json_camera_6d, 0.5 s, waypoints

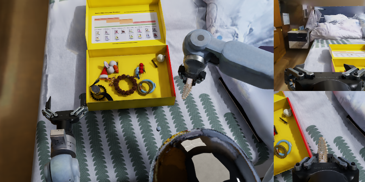R 190 -26 1242, 4 35 94, 95 27 -14, 21. L -245 14 1176, -10 -74 66, 99 -8 6, 103. Camera 1223, 0 -47 -88
{"right": {"position": [0.190, -0.026, 1.242], "rotation": [0.297, -0.900, 0.319, 0.954, 0.265, -0.141], "gripper": 0.021}, "left": {"position": [-0.245, 0.014, 1.176], "rotation": [-0.010, -0.666, -0.746, 0.995, -0.083, 0.061], "gripper": 0.103}}

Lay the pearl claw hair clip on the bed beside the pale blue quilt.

{"right": {"position": [0.261, 0.034, 1.219], "rotation": [0.273, -0.907, 0.321, 0.961, 0.243, -0.131], "gripper": 0.014}, "left": {"position": [-0.245, 0.014, 1.176], "rotation": [-0.010, -0.666, -0.746, 0.995, -0.083, 0.061], "gripper": 0.103}}
